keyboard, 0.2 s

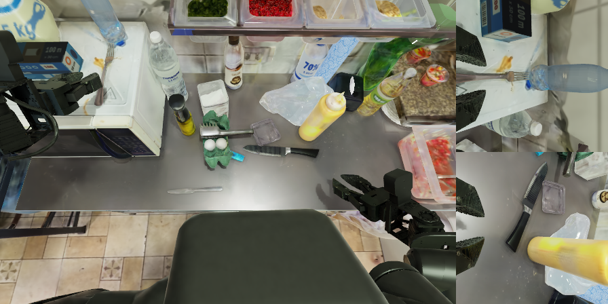R 366 671 137, -25 74 62, 93 0 38, 29. L -353 453 358, 3 56 83, 100 0 -4, 34. Camera 813, 1 95 32, 100 -1 0

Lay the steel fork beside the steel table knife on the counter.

L> d1 f1 s1
